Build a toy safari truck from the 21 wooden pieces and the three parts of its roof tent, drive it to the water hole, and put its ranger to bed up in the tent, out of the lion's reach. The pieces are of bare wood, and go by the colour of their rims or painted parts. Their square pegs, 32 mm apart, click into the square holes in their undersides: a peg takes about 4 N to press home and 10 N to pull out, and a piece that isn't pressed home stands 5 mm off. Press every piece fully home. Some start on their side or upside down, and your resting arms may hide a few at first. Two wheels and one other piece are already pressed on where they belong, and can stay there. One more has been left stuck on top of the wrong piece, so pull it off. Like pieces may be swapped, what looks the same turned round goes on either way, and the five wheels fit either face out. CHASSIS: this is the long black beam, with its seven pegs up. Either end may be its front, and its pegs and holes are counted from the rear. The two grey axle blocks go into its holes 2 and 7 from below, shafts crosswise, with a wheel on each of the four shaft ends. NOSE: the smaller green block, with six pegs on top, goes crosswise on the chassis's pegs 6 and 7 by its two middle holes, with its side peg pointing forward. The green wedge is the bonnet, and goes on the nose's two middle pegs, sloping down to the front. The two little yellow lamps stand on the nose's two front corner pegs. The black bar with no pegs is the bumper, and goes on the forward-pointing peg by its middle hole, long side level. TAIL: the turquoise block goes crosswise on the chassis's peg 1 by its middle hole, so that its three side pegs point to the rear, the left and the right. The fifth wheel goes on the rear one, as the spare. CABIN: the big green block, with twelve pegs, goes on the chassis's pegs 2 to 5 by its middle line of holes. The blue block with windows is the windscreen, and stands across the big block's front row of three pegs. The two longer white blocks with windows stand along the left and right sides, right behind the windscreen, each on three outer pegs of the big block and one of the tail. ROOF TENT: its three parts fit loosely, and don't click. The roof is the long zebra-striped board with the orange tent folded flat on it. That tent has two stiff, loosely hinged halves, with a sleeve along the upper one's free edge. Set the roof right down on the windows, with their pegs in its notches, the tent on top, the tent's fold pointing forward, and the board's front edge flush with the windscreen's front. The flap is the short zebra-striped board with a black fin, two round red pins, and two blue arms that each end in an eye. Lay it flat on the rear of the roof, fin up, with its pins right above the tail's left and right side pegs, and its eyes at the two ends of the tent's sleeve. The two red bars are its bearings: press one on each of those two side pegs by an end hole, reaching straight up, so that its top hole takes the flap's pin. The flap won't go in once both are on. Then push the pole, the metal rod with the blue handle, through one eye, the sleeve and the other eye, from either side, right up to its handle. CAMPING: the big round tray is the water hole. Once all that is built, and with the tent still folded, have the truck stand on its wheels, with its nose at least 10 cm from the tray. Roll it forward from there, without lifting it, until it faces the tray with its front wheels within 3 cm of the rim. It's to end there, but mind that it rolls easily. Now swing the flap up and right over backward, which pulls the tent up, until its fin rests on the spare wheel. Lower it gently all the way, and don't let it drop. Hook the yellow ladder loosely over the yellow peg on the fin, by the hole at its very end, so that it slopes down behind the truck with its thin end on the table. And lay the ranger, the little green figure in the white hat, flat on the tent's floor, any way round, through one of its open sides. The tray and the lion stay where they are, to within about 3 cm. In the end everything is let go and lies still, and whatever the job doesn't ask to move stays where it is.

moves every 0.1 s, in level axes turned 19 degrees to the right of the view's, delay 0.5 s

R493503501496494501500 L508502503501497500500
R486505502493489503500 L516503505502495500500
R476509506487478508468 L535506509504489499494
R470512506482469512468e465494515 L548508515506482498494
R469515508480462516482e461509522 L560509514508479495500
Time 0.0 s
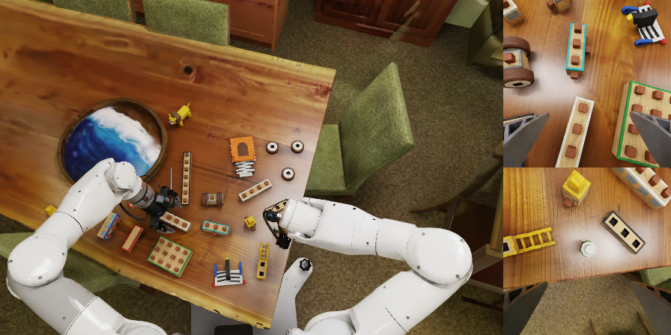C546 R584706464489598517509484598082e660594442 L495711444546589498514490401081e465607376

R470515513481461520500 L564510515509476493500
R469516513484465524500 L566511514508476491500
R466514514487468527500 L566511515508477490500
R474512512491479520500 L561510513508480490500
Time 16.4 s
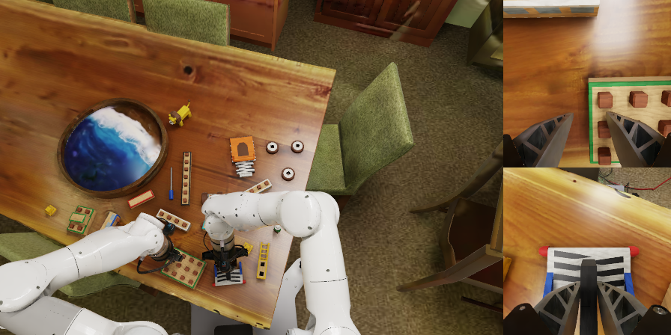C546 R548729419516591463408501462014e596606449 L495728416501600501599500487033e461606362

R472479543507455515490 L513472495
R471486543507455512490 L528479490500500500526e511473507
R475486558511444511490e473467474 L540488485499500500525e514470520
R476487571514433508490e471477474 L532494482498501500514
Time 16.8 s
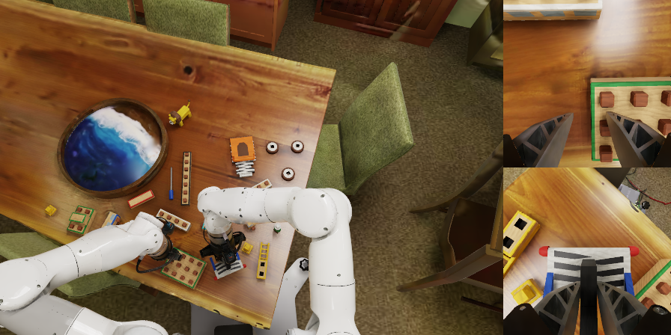C546 R543713429511596475438487422014e599598449 L495725416500600501599500487033e462602362

R475488578517424505490e467483473 L520495490
R479492584521416500490e462491473 L509497496
R484495589524410495490e461499476 L503499499e505492505
R489502590527409489490e461511479 Le504493504
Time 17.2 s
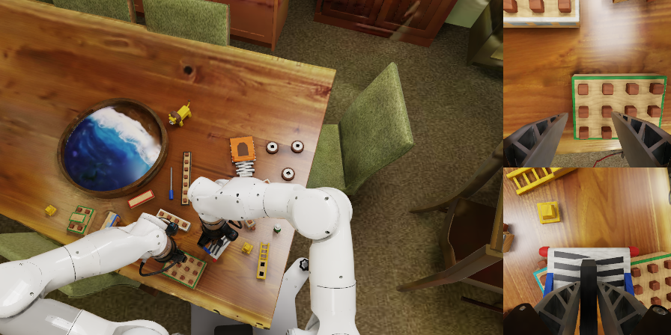C546 R531709441500599487480487403014e598595447 L505716413500600501599500488056e464596362

R492507589530413485490e463521484
R491516582529422483490e466531488
R485521570526434485490e471538492
R481530551521448489490
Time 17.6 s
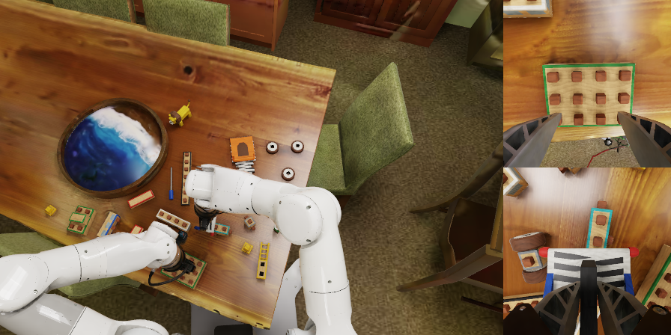C546 R515708460486599501538507408014e590593441 L510715410501600500599499488057e467592365

R481535536517458491490
R490534518511473494490
R496530508507486497490
R499522504504494498490
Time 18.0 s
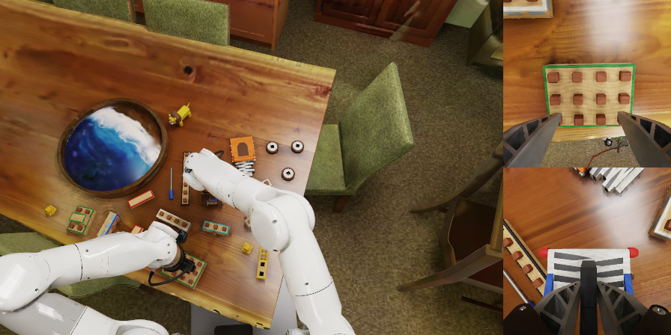C546 R508714489488596526599514492013e579602437 L510715410500600500599500488057e467591366

R498516500
R497506502
R500503500
R501503497
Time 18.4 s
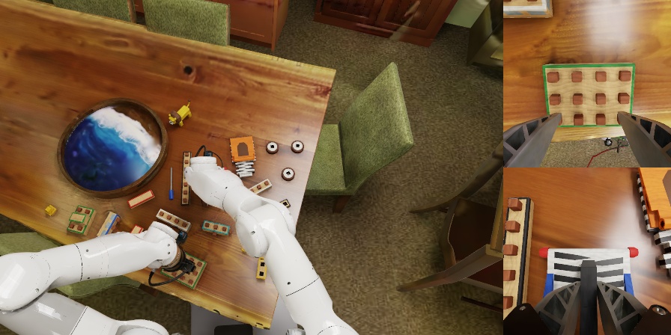C546 R504728498484591537593502536013e573615435 L510715410501600500599500488057e467591366

R501504497
R501504497
R501504497
R501504497
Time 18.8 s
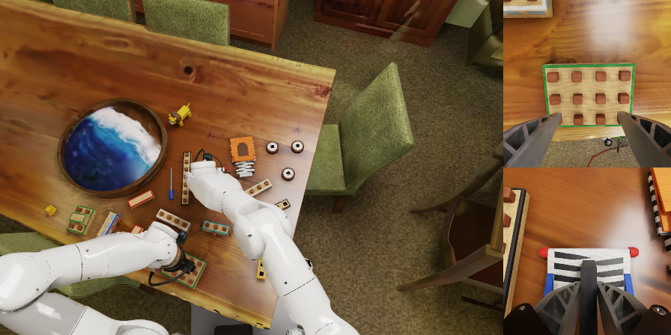C546 R503731499484591538593501538014e572619434 L510715410501600500599500488057e467591367

R501503497
R501503497 L501508499
R501504497 L501516499
R501504497 L500523500
R501504497 L499526502
R501504497 L499522501
R501503497 L499516501
R501503497 L499507502501500501475
R501504497 L499502501500500501475
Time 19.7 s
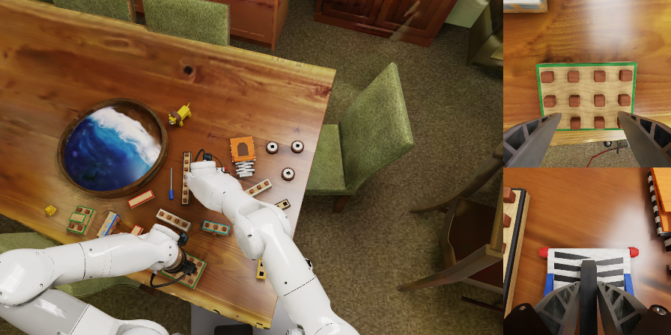C546 R503731499484591538593501538014e572619434 L511721410501600500599499488057e467593370

R501504497 L499500500500500500486
R501504497 L499500501500500500488
R501504497 L499500501500500500488
R501503497 L499500501500500500488
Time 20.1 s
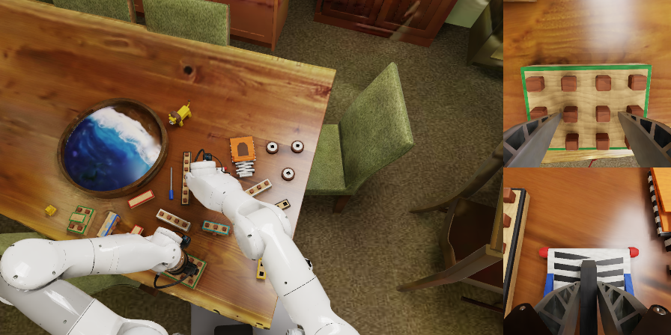C546 R503731499484591538593501538014e572619434 L511728410500600500599500488047e467597374

R501503497
R501504497
R501504497
R501503497
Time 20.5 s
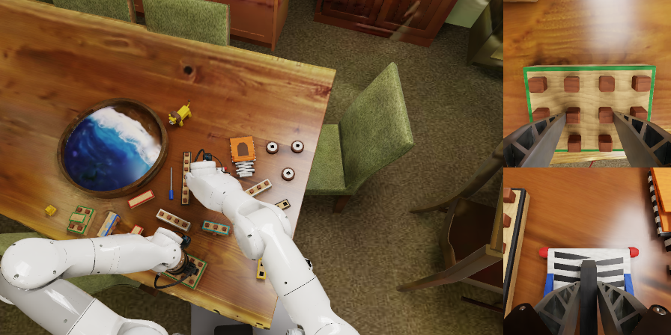C546 R503731499484591538593501538014e572619434 L511728410500600500599500488045e467597375

R501504497
R501504497
R501504497
R501503497
R501503497
R501504497499500500514 L501492499
R501504497499500500507 L501485499
R502495494 L491475499
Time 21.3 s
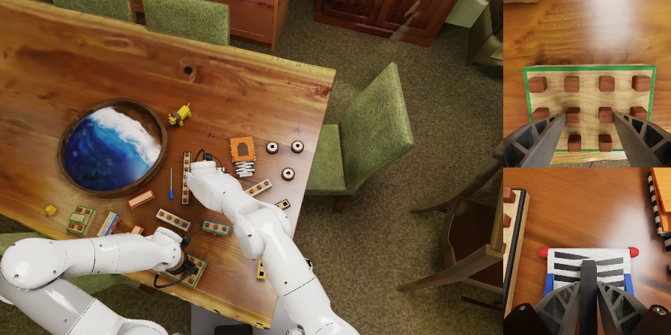C546 R503731499484591538593501538014e572619434 L510728410500600500599500488045e467597374

R502483494 L481468499500502500490
R502478495500503503500 L460478502500503500490
R504480493499507505500 L443491502500503500490e493505458
R510484498498517510500 L438507502500501500490e495509472
R514487504497526514500 L442518500499501501490
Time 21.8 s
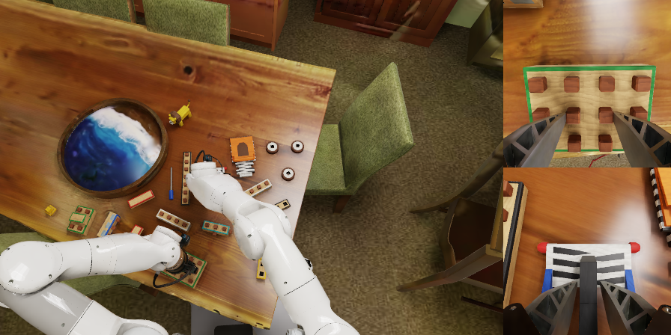C546 R504731498484591537593500538021e572617434 L509722410500600500599500487045e466595368

R525491513495534519540e534485525 L465524498
R530493518493539523540e543489530 L485525500500500500490
R536496523492541525535 L497520500e505488525
R535498525492540526516 L497514500e508483528
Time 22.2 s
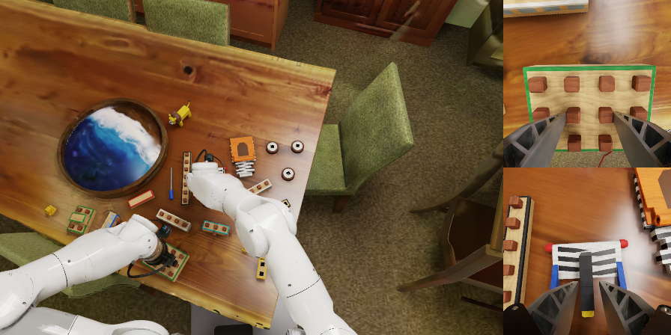C546 R505723496481590539596509525021e576607436 L489717411500600501598500481045e464596355

R540501529491540526505 L496507496
R540503530490539526500 L499503496
R541503532489538527500e553517516 L499502497
R542504534489538528500e551519511 L499502497e506490512
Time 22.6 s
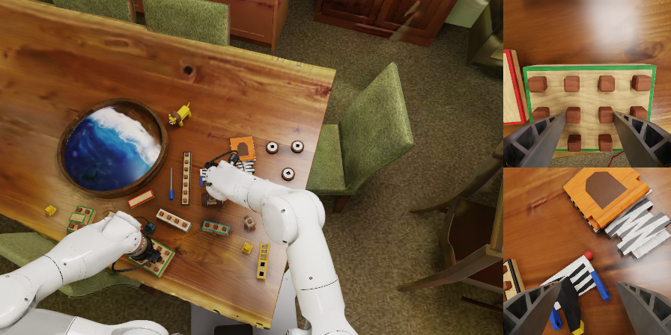C546 R520719507475586545582543463067e594604447 L480727412501600501598500481045e463598356

R544504538489538528500 L500502497e507488514
R545505538487538529500 L499502496
R547503542487537530500 L499501497
R548502545487536530500 L499501497
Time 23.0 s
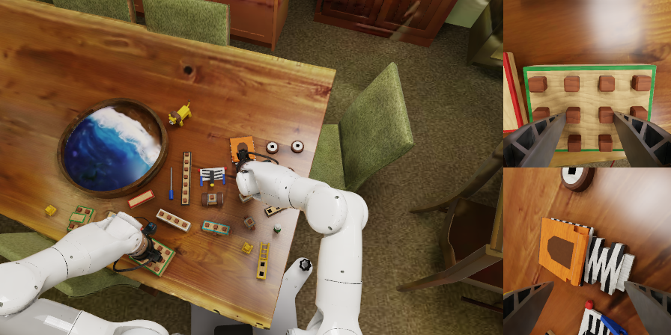C546 R538721521469581549526557422069e616610455 L479728412500600501598500481045e465594361

R549502545487534529500e528519495 L500502497e504495507
R548501544487532528500e521516495 L500502497e504494508
R538500533491523519500 L499501496
R527499523495514511500 L499501497
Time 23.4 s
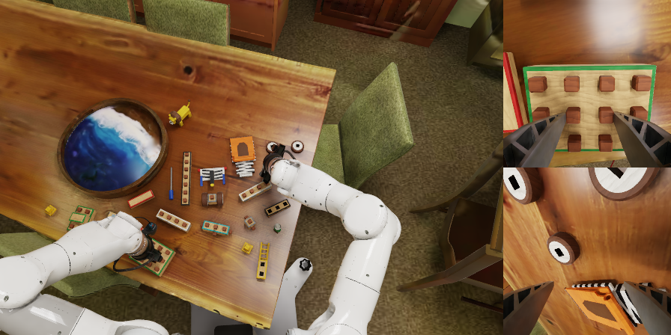C546 R554723534463577552466540415069e633618457 L479728412500600501598500481045e466592364

R509497511498506506500 L500501497
R505498505500503502500 L500501496
L499501497
L499501497
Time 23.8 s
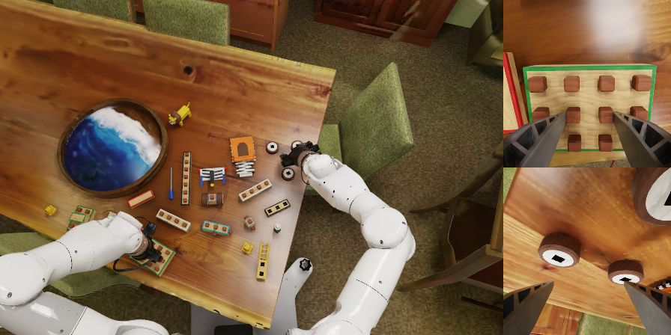C546 R573724550459572556423505436069e644625455 L479728412500600501598500481045e467591365

R501499502 L500501497
R501499502 L500501497
L500501497
L499501497
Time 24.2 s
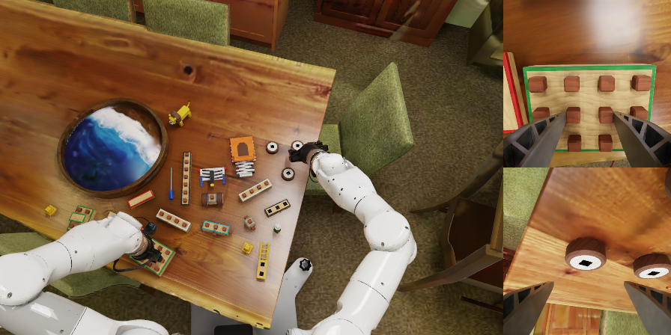C546 R575724552458571556420500440069e645627455 L479728412500600501598500481045e467591365

L499501497
L500501497
L500501497499500500514
L499501497499500500514
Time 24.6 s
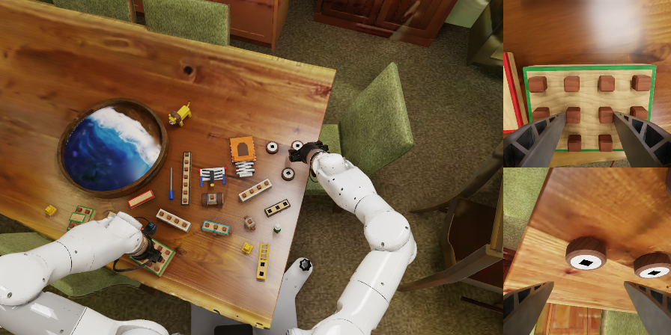C546 R575724552458571557420500440069e645627455 L479728412500600501598500481045e467591365

L499501498499500500510
hold
hold
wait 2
L500492500
